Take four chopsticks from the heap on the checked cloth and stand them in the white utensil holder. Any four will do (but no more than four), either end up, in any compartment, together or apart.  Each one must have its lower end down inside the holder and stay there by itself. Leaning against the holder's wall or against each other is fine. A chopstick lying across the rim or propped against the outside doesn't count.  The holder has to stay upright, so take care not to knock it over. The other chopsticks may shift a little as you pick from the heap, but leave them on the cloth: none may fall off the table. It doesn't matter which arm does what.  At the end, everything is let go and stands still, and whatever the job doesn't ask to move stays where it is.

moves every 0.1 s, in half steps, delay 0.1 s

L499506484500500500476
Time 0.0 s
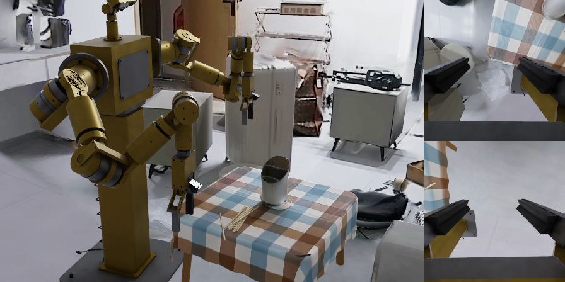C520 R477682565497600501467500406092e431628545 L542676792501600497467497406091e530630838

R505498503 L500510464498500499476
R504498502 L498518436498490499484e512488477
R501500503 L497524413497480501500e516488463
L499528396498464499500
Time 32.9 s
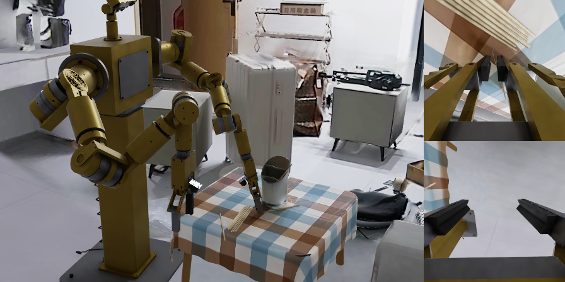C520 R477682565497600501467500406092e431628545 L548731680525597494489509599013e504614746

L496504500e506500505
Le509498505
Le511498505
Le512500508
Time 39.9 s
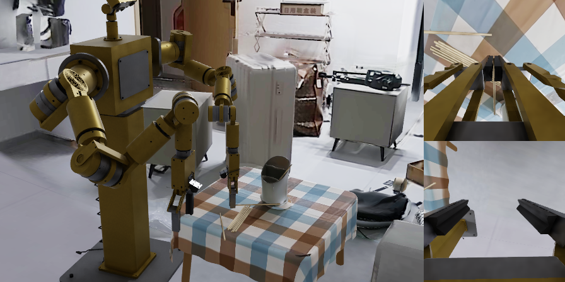C520 R477682565497600501467500406092e431628545 L521725684501600496488504599003e513607751

L502464496
L504474497
L503488499
hold
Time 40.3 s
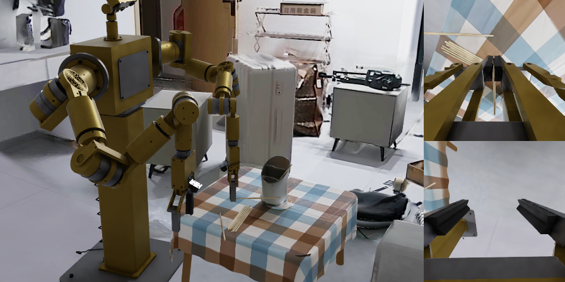C520 R477682565497600501467500406092e431628545 L521719683501600495489505599003e515602751

hold
hold
L498488486496492503498
L498478472492486503498
L502460452486474502498
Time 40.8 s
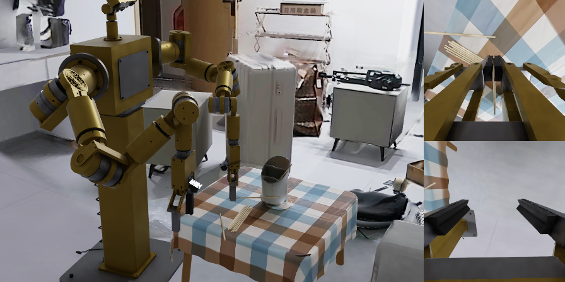C520 R477682565497600501467500406092e431628545 L520717682500600494484506599003e515601751

L504442435482464504498
L515422425477456506498
L524410418472446506498
L540406430470446505498
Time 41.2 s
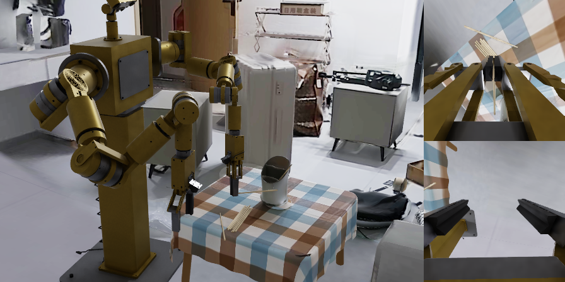C520 R477682565497600501467500406092e431628545 L522704667501598479453519586003e518595753

L548408441470446505498e534466535
L563408460470444505498e538470544
L564410470470446505498
L574414490472446506498
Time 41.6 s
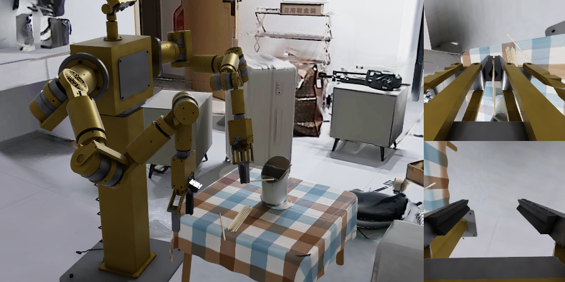C520 R477682565497600501467500406092e431628545 L532685655510591459420532551003e525587760

L580416502472446506498
L585420518471446503498
L588424529471446503498
L589432545472446506498e534508562
